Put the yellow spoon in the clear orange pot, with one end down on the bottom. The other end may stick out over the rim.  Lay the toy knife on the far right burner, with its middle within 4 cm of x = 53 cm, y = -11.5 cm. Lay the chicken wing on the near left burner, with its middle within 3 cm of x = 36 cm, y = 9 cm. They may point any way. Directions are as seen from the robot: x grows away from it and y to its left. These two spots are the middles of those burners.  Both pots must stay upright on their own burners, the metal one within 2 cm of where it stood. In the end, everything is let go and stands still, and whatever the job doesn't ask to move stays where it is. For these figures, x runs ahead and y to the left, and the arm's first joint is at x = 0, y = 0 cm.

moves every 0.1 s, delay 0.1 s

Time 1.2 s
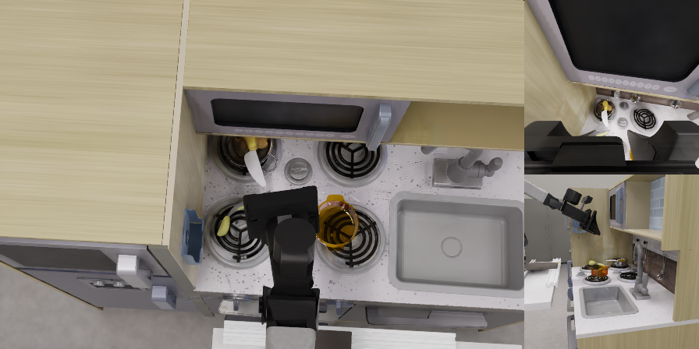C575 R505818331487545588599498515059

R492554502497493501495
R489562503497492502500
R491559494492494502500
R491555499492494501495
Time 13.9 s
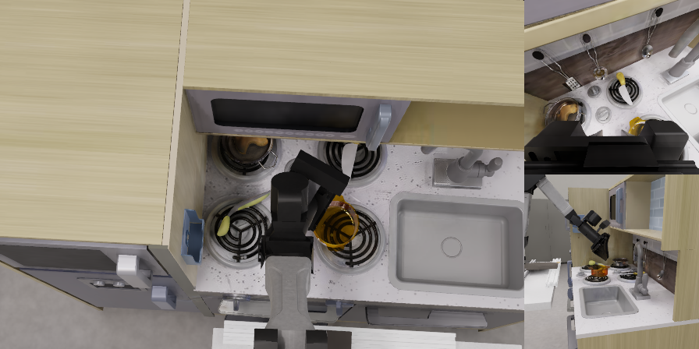C575 R518847339530567568587511451035

R472496500498519512500
R467495501499521513500
R466494503500522514500
R466495503500523514500
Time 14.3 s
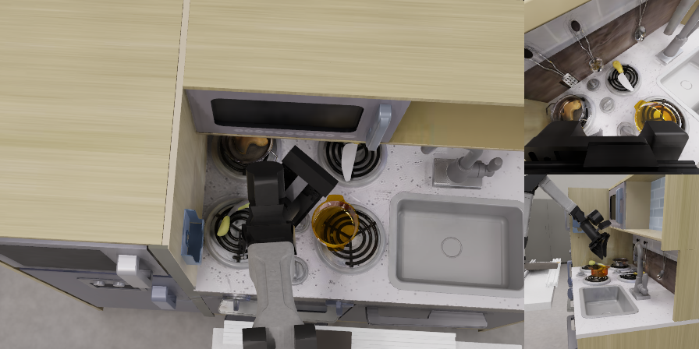C575 R511847337534575558577513438035

R466498503500523515500
R475498504502517511500
R477501504502514510500
R480504502500512510500
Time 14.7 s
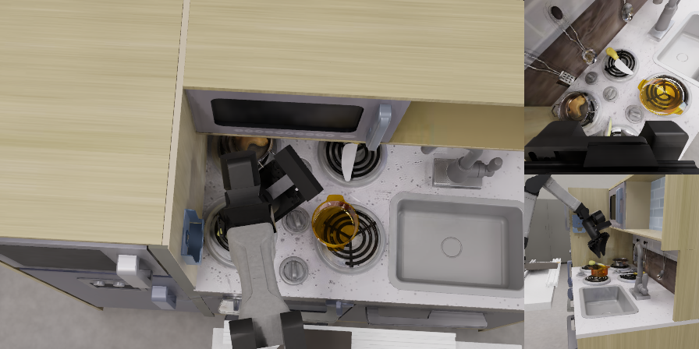C575 R500847336535582545559518421035

R479506502500510509500
R479506501500507509500
R480504501500505508500
R482504501499503507500
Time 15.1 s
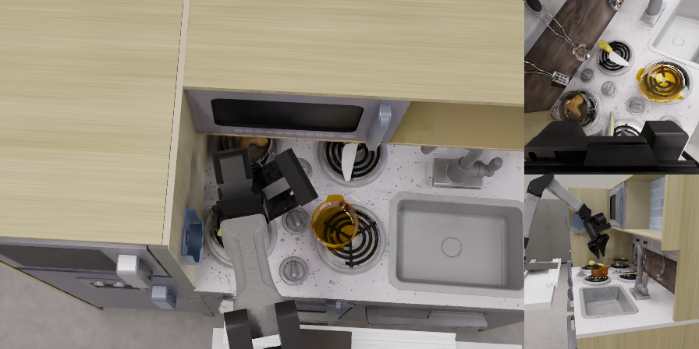C575 R497850336535585540548520415035

R484505501499503507500
R485507500499502507500
R485507499499502507500
R485507498498502506500
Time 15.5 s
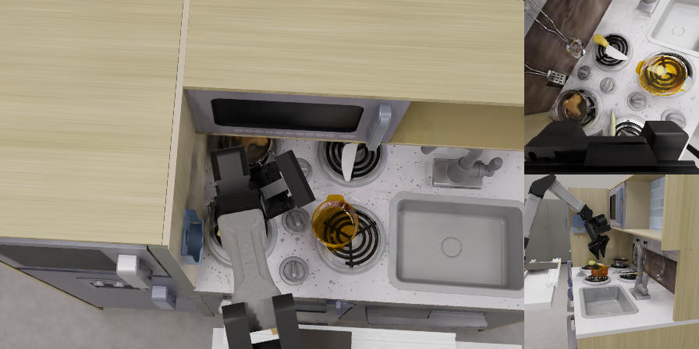C575 R495851336533587537543521412035

R486504499499501505500
R487502500500500504500
R488500500500499504500
R489499500500498503500
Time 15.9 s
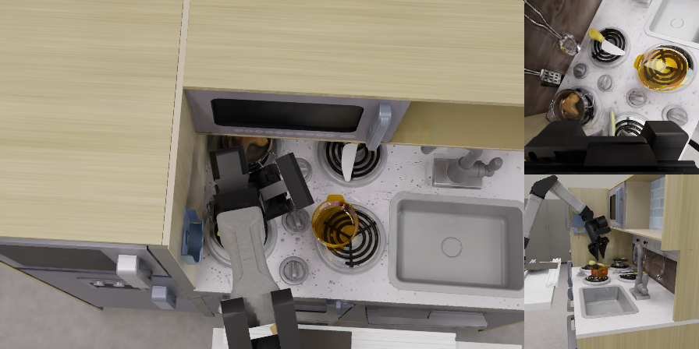C575 R494853336532588534540521410035

R490499500500498503500
R490500499500498502500
R492500499
R495500500
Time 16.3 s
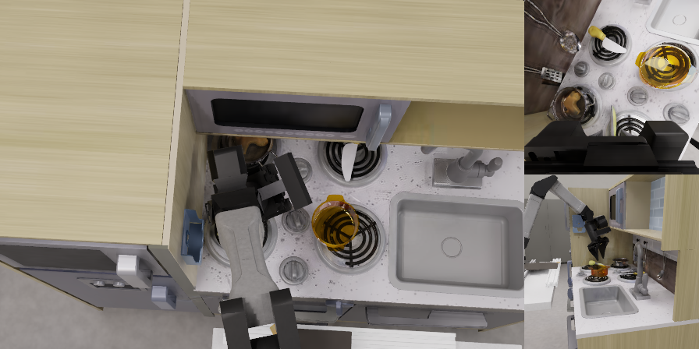C575 R492853336530589535540521411035

R498500500
hold
hold
R505510502499500502496
R510521503499500503500
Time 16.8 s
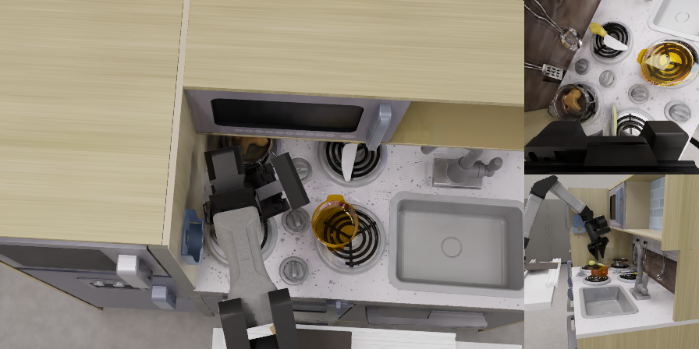C575 R491853336529589535540522411035

R509525503498500503500
R511526498496500502500
R510519493495500501500
R508512493497500500500
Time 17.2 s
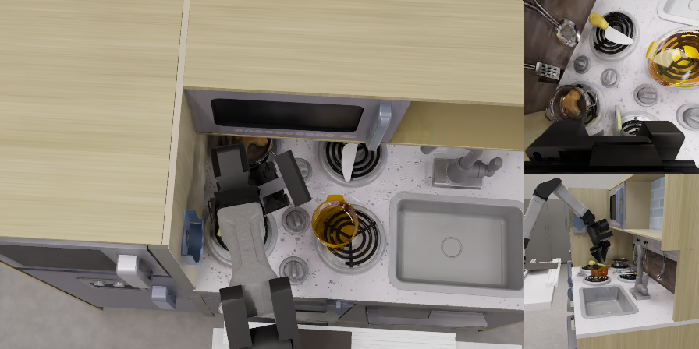C575 R491858339526590536540524411031

R507508493
R508507493
R508507493
R508507492
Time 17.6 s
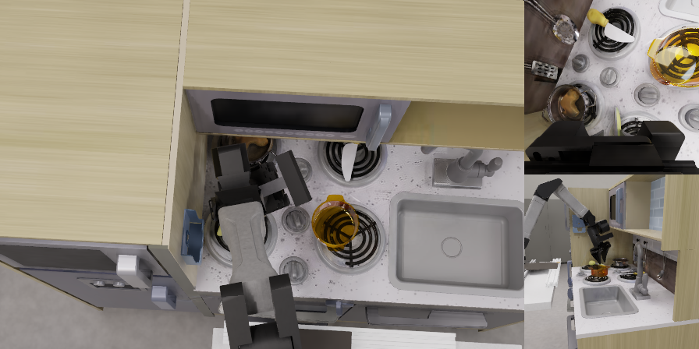C575 R491859339525590535540524411031

R508507493497500499495
R506505494498500499495
R503502498499500500490
R501501498499499500490
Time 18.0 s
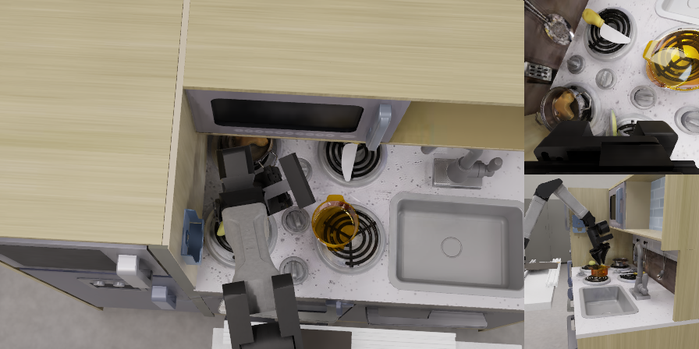C575 R493861338526591534540522411022

R500500500500500500490
R500500500500500500494
R500500500500500500495
R500500500500500500495
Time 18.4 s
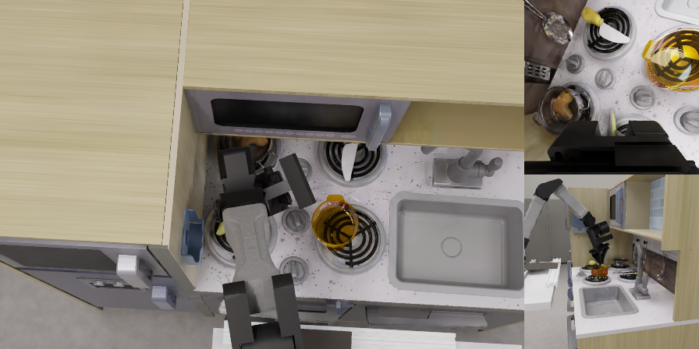C575 R493861337525591533540522411011

R500500500500500500495
R500500500500500500495
R499488503503500500505
R499476507507500501500
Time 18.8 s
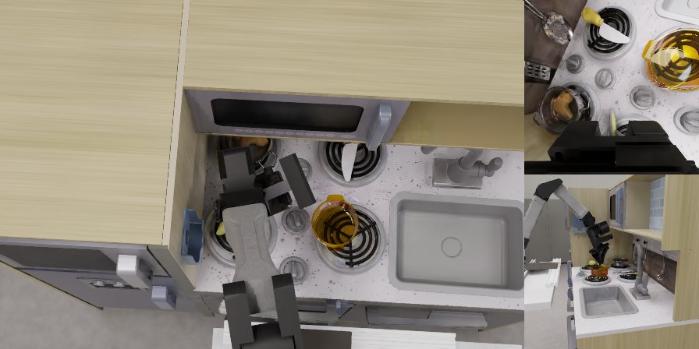C575 R493861337525591533540522411010

R498470505506500499500
R498466502505500498500
R499468501505500495500
R500472504506501492500
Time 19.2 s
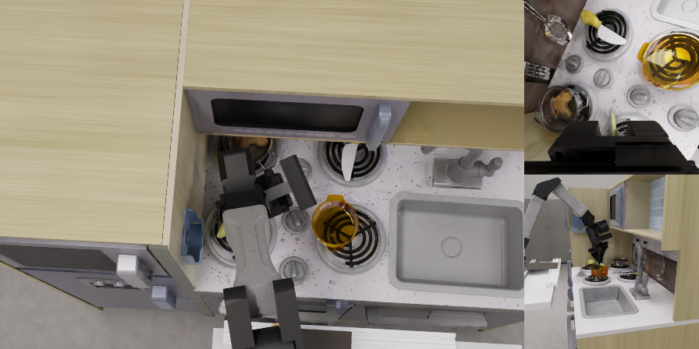C575 R493859336526591532540520411010

R500475507507501493500
R497477508507500495500
R497477510507500497500
R497478510507501498500
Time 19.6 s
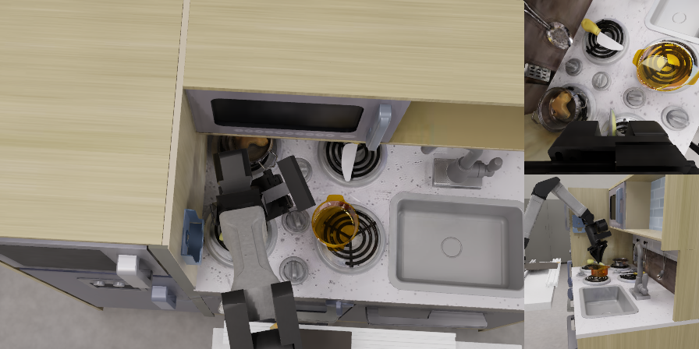C575 R495858334531590531541517410010

R496478510507500498500
R495478510507500499500
R495480509506500499500
R497485507504501500500
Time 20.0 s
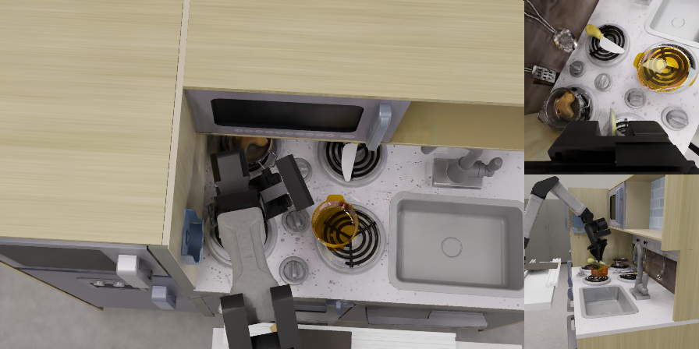C575 R494855335532588534542519411010

R499492506
R499497503
hold
hold
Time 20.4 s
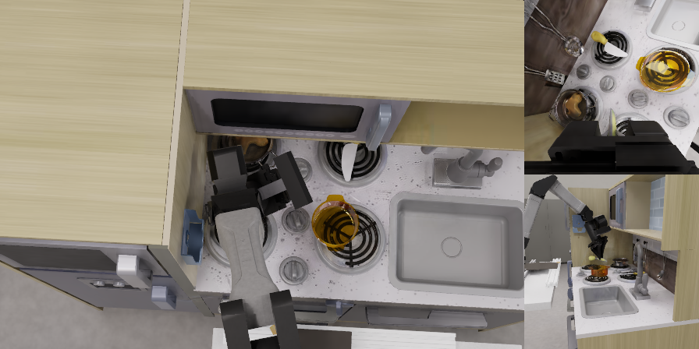C575 R494852337533587536541522411010

hold
R514498496502500496500
R529496492505501493500
R529497490503501493500
R538498484501502490500
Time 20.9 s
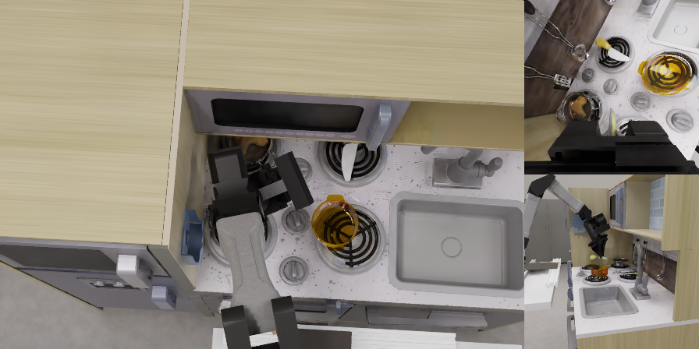C575 R495849338534584542541527413010

R544499485502503488500
R546499483502502487500
R549496484503502486500
R550495484503502486500
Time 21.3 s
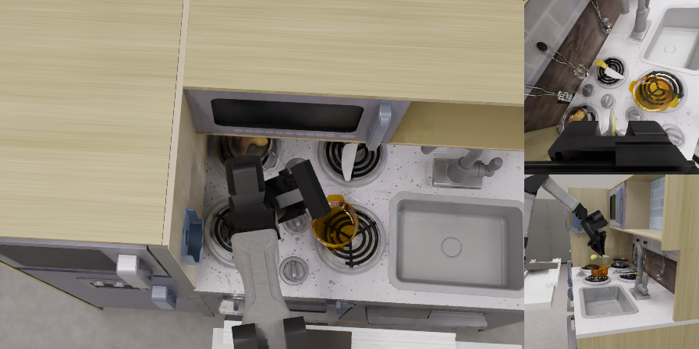C575 R506845337543576548541531414010

R551496482502502485500
R552498482501502485500
R552501483500502485500
R551503483499502486500
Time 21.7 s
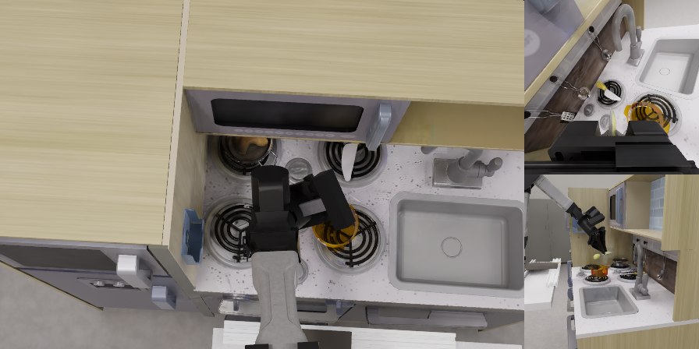C575 R520839338554564555542536417010

R547515481497502486500
R540525480495501488500
R533533479493500490500
R527535479491500491500
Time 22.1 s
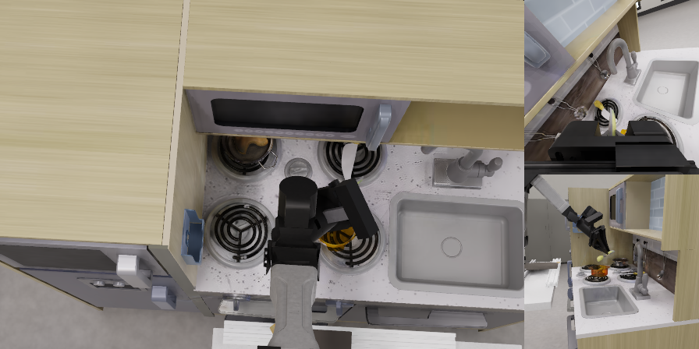C575 R534837338562551559544539419010

R517539479490500493500
R509544478490500495500
R505544478490500497500
R504540478491501497500
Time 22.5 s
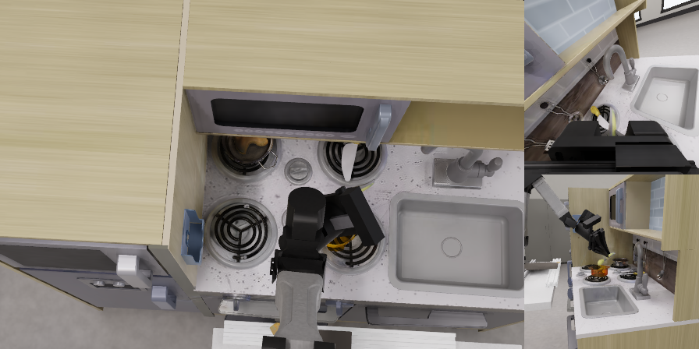C575 R538840337566546560547538420010

R503536480492501498500
R502529484494501497500
R501523487496501497500
R502522487495501498500
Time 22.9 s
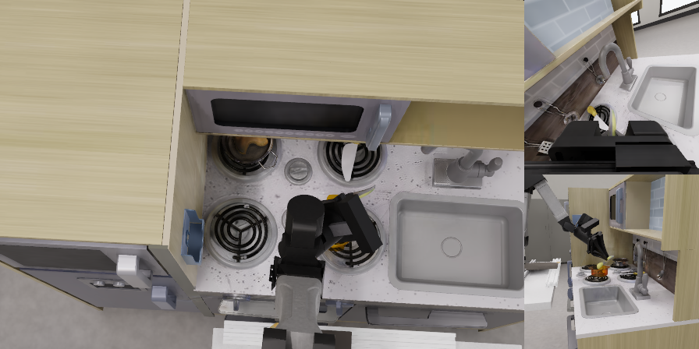C575 R539842336567542560547539421010

R500525486493500499500
R499527486491499499500
R499527486491499499500
R499526486491499499500
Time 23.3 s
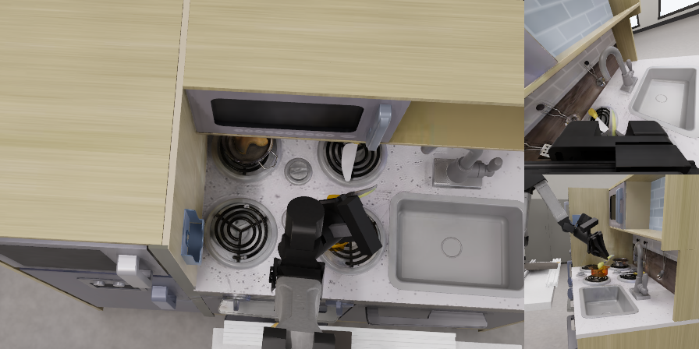C575 R539841336568540561546540421010

R499526486491499499500
R499522488493499500521
R500513493496500500521
R500504499499500500513
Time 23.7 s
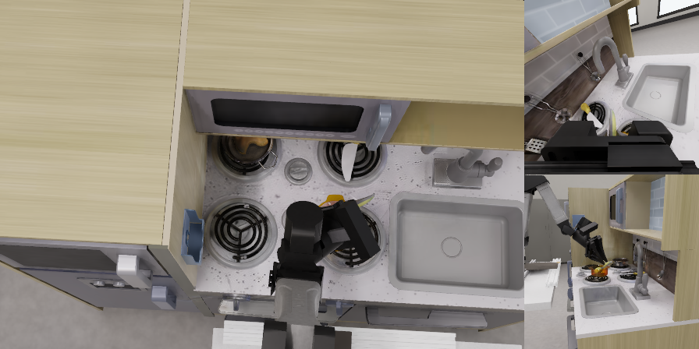C575 R539847333568544558547535419017

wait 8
R500491501502500500500
R500484502504500500500
R487477499504500499500
R474470496504499499500
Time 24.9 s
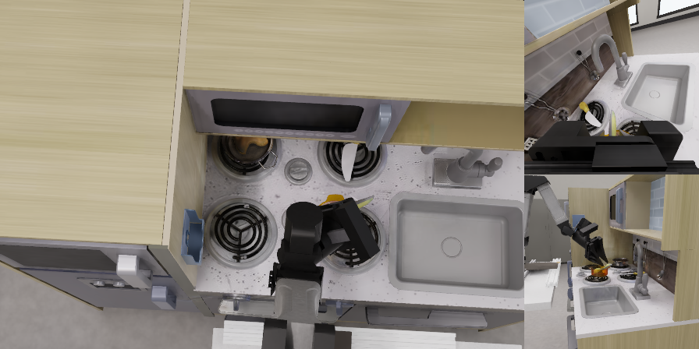C575 R538848332568545558547533418029

R478471498505499499500
R478475507506498498495
R476483513503497497495
R467485519502494496500
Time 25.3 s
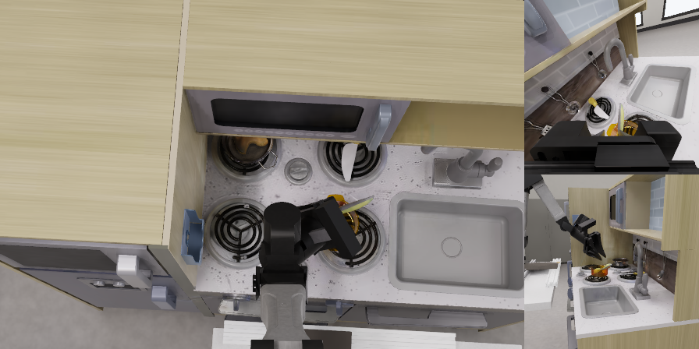C575 R530843332567543561552532421024

R465489523502488495500
R467498520501484494500
R473504516498481493495
R475509512495478492495
